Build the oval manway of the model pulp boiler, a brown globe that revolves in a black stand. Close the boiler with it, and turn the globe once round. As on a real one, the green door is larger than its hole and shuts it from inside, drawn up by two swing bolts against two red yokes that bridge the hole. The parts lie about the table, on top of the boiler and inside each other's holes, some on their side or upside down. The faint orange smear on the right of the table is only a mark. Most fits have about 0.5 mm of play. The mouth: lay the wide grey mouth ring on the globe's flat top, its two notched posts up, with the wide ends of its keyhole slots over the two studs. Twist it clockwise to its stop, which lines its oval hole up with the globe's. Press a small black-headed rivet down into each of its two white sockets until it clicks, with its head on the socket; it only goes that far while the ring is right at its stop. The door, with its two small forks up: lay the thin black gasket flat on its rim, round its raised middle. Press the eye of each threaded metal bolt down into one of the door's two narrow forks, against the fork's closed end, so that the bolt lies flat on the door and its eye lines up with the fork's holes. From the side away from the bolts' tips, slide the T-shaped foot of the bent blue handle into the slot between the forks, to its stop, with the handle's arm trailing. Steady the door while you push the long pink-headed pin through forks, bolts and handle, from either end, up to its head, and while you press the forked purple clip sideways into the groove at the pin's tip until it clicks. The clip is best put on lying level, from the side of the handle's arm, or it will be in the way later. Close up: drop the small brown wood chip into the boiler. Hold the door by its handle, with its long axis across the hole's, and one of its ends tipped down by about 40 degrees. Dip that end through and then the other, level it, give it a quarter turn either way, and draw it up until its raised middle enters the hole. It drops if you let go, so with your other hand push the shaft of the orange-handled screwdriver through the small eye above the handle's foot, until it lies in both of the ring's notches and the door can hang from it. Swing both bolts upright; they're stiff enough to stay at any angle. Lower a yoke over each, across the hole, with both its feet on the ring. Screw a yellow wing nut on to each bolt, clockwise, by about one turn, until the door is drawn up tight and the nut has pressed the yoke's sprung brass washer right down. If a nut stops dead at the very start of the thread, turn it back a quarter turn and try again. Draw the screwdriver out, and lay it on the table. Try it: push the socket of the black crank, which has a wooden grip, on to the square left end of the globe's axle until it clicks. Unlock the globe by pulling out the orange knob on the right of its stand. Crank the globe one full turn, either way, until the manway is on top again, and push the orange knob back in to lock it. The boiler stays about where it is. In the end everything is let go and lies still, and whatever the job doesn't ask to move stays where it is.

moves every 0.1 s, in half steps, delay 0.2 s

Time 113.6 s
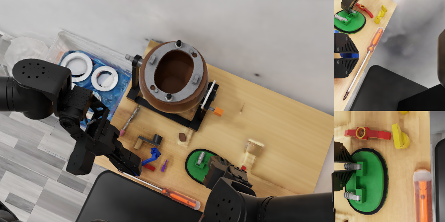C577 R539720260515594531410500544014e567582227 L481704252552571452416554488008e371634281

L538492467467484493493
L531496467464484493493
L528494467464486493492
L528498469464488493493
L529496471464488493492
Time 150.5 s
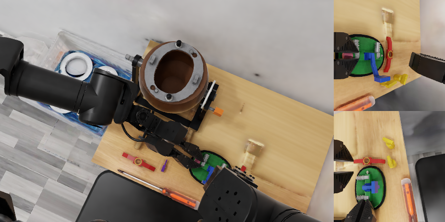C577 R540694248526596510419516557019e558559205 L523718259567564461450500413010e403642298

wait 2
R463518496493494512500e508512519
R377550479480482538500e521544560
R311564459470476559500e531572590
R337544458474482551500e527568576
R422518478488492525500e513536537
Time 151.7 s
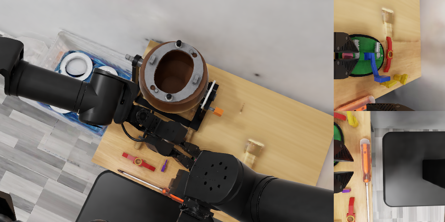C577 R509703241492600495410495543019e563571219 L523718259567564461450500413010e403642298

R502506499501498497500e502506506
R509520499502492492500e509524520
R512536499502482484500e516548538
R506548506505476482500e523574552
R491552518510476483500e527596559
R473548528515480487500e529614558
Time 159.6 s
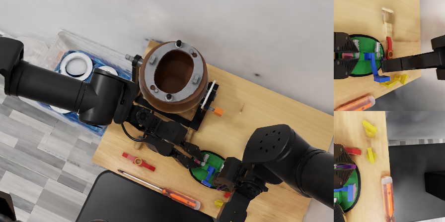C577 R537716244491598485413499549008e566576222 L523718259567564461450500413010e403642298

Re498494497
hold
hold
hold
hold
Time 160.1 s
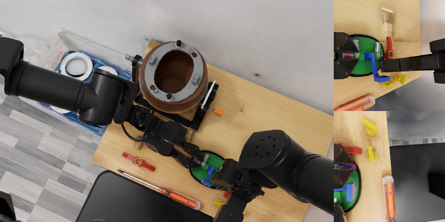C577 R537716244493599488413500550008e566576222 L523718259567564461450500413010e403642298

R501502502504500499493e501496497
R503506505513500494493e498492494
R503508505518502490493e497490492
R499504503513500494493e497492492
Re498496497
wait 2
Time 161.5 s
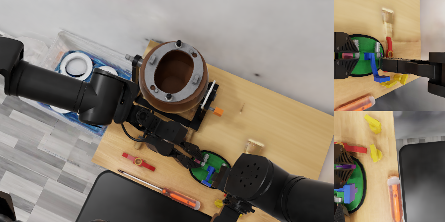C577 R538718246502600504413500550008e565573220 L523718259567564462450500413010e403642298

R503502505
R503502505
R503502505
R503502505
R503502505
R503502505
R503502505
R503502505
R503502505
R503502505
R503502505
R503502505
R503502505
R503502505502502499514
R503502505502502499508
R503502505502502499506
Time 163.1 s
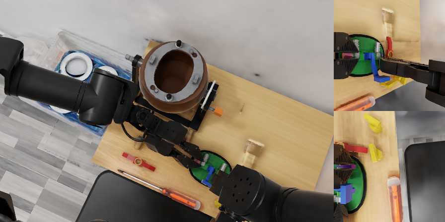C577 R538718246505599509413500549008e565573220 L523718259567564462450500413010e403642298

R500502507
R500502507
R500502507
R500502507
R500502507
R500502507
R500502507
R500502507
R500502507
R500502507
R500502507
R500502507
R500502507
R500502507
R500502507
R500502507
R502492506e497492492
R506472501e492474477
R508466497e489468469
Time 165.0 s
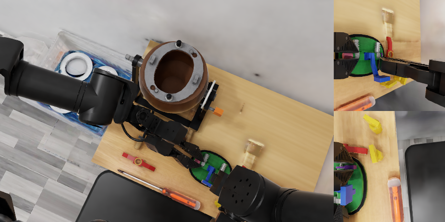C577 R539718246505599509413500550013e565573220 L523718259567564462450500413010e403642298

R506480498e495482482
R502494499
hold
hold
hold
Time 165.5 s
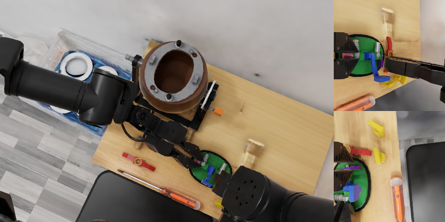C577 R539713246505599510413500550014e563569216 L523718259567564462450500413010e403642298

hold
R503500501499504498500e503502501
R507500500498514489500e502506506
R514496496497526481500e502512513
R515492476490534475500e502516518
R520488458487536473500e503518519
R515486451484530477500e504516517
R508490461488518486500e502512511
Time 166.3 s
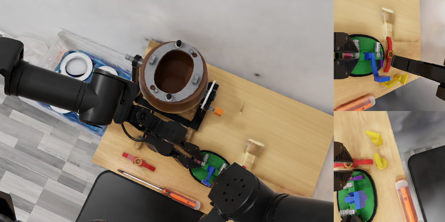C577 R544712244521598504425513565014e564570218 L523718259567564462450500413010e403642298

R499496484497506495500e502506506
R497500495
hold
hold
hold
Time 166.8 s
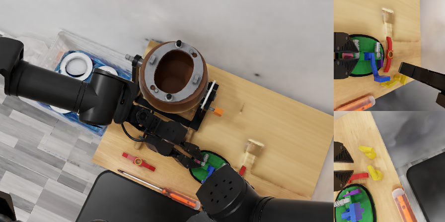C577 R546710237532595493438527574014e564572220 L523718259567564462450500413010e403642298

R501502490499504503500e499496496
R499502469497514509500e497484485
R496502447495528518500e492470470
R490496442500542524500e487458456
R482488455508554526500e483454446
R475482481515560526500e484454443
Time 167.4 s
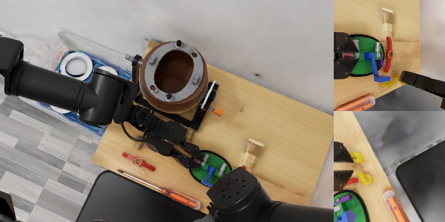C577 R544710228520597487447522582014e563569216 L523718259567564462450500413010e403642298

R475478505521560524500e483460446
R484476523521552517500e485468452
R495482521514532510500e489480469
R502492511507512503500e494490484
R504498502
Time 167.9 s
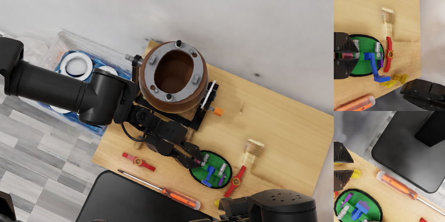C577 R537706226493600498489502599014e560560204 L523718259567564462450500413010e403642298

hold
hold
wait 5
L500500500500500500529
L500500500500500500529
L500498500500500500525
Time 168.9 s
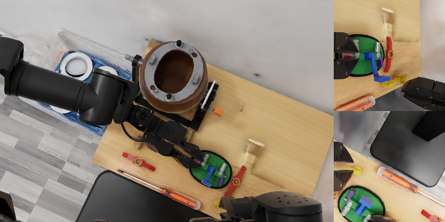C577 R537706227493600500492500600014e559559203 L523718259567564462450500413012e403642298

L500498500500500500511
hold
hold
L493478504
L486458507
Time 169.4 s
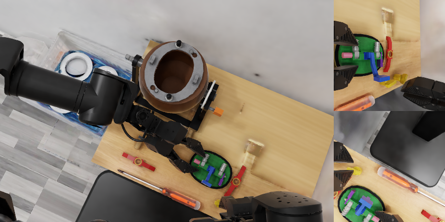C577 R537706227493600500492500600014e559559203 L523718259567564461450500413038e402642297

L486466519503484501500
L486484529503470505500
L481494525500468507500
L485492527502468506500
L483496526502466506500
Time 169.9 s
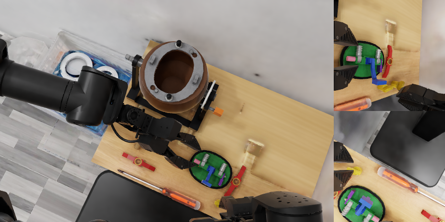C577 R537706227493600500492500600014e559559203 L520713262569565470461499408038e397639296

L485496524502466506500
L483502526502468506500
L483504526502468506500
L482506524500470507500
L485506517499476506500
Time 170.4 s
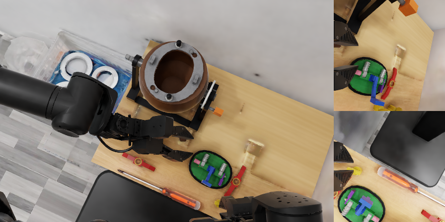C577 R537706227493600500492500600014e559559203 L516712271571570495494499400038e391638294

L488506515501480504500
L494504506501488502500
L496502505500492500500
L494504509501488502500
L493506512499486503500
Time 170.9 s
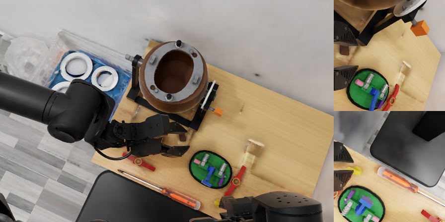C577 R537706227493600500492500600014e559559203 L513713275568573508513499401038e389639293

L496506508499488503500
L495504511501486502500
L498502504501492502500
hold
hold
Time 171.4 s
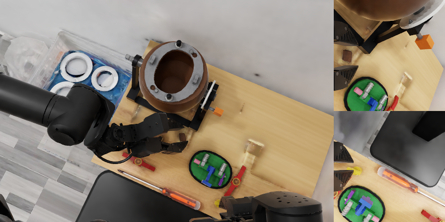C577 R537706227493600500492500600014e559559203 L511714278565574517524500403038e389640293

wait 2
L503512501500502500500
L504522502500506500500
L503526501
L501516502
L502512499498502501500
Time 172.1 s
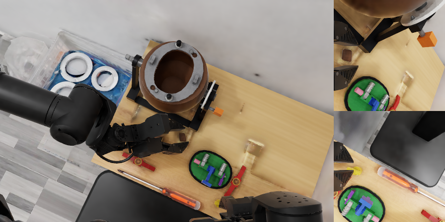C577 R537706227493600500492500600014e559559203 L512716278566574516522501402038e390641293

L503514501497504499500
L501516502500504500500
L501516502
L502516499500504500500
L502514499
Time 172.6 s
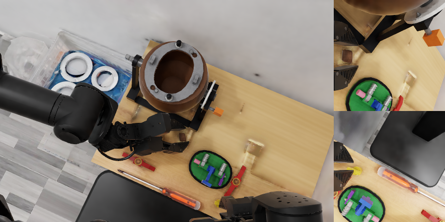C577 R537706227493600500492500600014e559559203 L513719279566574514520501402038e391642293

L498508501
hold
hold
hold
L500502500498500501462
L500502500498500501462
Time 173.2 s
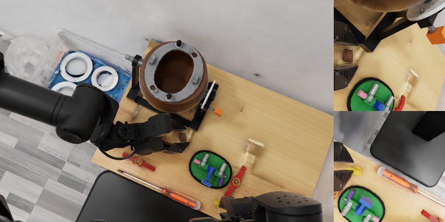C577 R537706227493600500492500600014e559559203 L513721279566574513518501402038e392643293

L500500500500500500471
L500500500500500500475
L500500500500500500475
L500500500500500500475
L489470498
L481438496
L504414478502514496490
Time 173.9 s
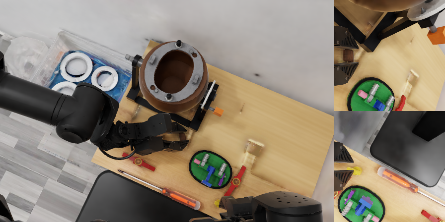C577 R537706227493600500492500600014e559559203 L513721279566574512518500402026e392643293

L529410454501528494490
L537410444500532493490
L538410445500532493490
L535406459503528493490
L537398475507526493490
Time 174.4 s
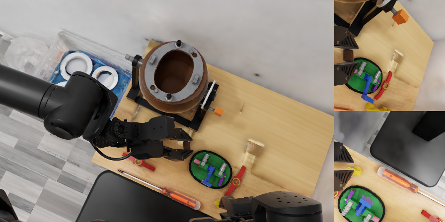C577 R537706227493600500492500600014e559559203 L516701268569573498500497400026e392633295

L533396507510518493490
L529396536512512492490
L523402559513504491490
L518410570514498493490
L509420581514494496490
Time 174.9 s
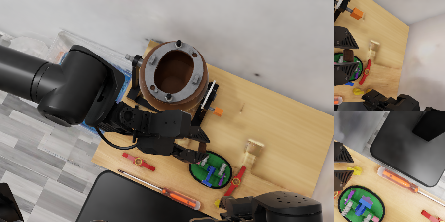C577 R537706227493600500492500600014e559559203 L523677267571570489482503402026e396620297

L501424588512492497490
L488450585504488499490
L479472577499486503490
L474488568498486504490
L470496566496484505490
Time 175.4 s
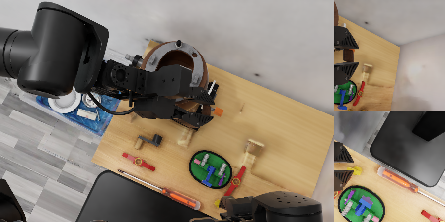C577 R537706227493600500492500600014e559559203 L523661284573568498487511402026e394613295

L463508566493482507490
L462510562492482506490
L460514563492482506490
L461516560491484508490
L465514555493484507490
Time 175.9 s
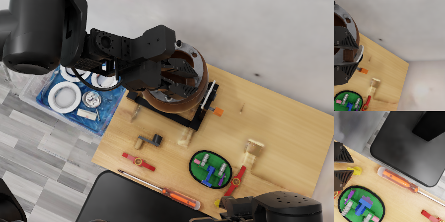C577 R537706227493600500492500600014e559559203 L514661302569572505501506400026e388613293

L477508537495490503490
L487520521497494502490
L493530512
L494534509
L494528506498498501490
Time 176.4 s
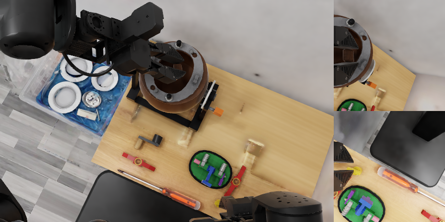C577 R537706227493600500492500600014e559559203 L508665312565576508510501401026e386614292

L495522503
L495516503
L497514502
L498514501498498501490
L497514502
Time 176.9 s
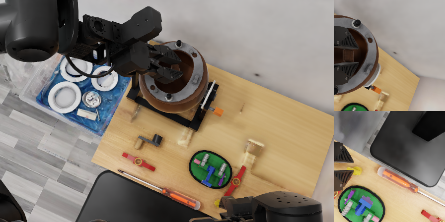C577 R537706227493600500492500600014e559559203 L507671313565576508512501401026e386616292

L498514504
L498510504
L498506501
hold
hold
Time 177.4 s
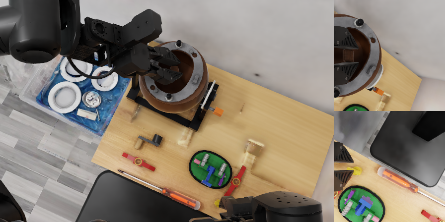C577 R537706227493600500492500600014e559559203 L507673314564576508512501401026e386617292

hold
L498500501500498500514
L498500501500498500510
L500500500500500500508
hold
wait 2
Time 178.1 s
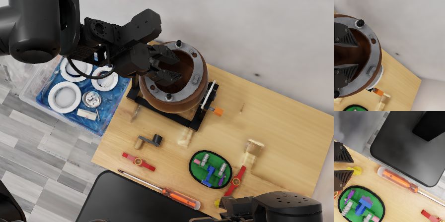C577 R537706227493600500492500600014e559559203 L507674314564576509513500401034e385617292

hold
hold
hold
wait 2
L500480500500500500490
L500460500500500500490
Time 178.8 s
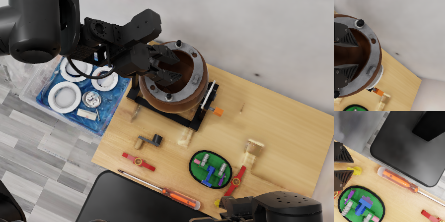C577 R537706227493600500492500600014e559559203 L507674314564576509513500401034e385617292

L512456475501508497492
L523466448499516496500
L525474433499520496500
L525474433501520494500
L525476430499522496500
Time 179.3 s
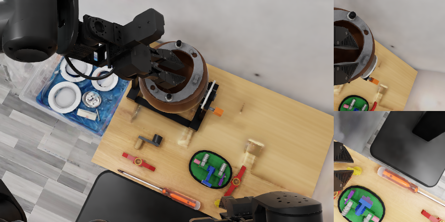C577 R537706227493600500492500600014e559559203 L509667307566575503506499400025e387614292

L525478430499522496500
L522488432502522496500
L520500429502522499500
L519508427501522502500
L516522431502522503500
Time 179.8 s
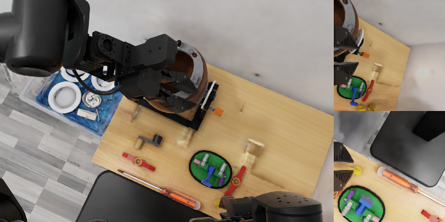C577 R537706227493600500492500600014e559559203 L515662290568573491487499401025e390613293

L511532434505522504500
L509540434503522505500
L508544437503520505500
L506550441502518506500
L505552443502516506500
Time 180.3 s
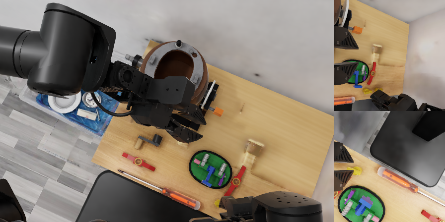C577 R537706227493600500492500600014e559559203 L518668275563575481470502405025e396612296

L505554446501514504500
L505554446499512503500
L502556446498512501500
L503558447497510499500
L503560450497508499500
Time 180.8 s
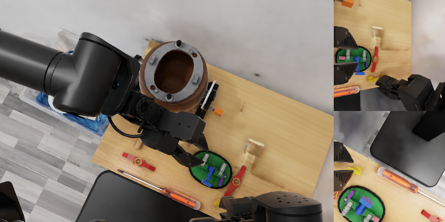C577 R537706227493600500492500600014e559559203 L520681261558578475458502409025e404616299

L500556454496506501500
L499536467
L503532479498504501500
L508530483
L506532484
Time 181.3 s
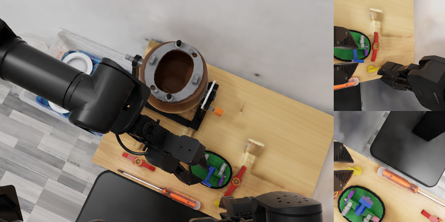C577 R537706227493600500492500600014e559559203 L522694250556577469452501412025e410623301

L504524488
L503520491
L504516492
L503514493
L504512495
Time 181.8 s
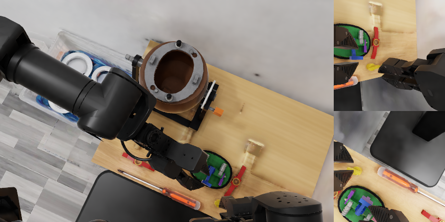C577 R537706227493600500492500600014e559559203 L523700247556577469451500413025e413627302

L504512495500502500500
L504512495
L501510494
L501504497
hold
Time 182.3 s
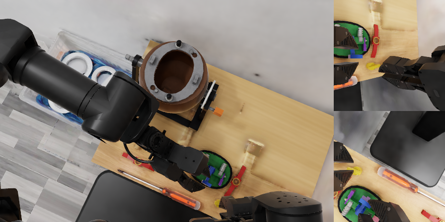C577 R537706227493600500492500600014e559559203 L524703246556577468450500413025e415629302

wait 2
L508508497
L511514495
L510516493
L505510497500498500500
L505508497
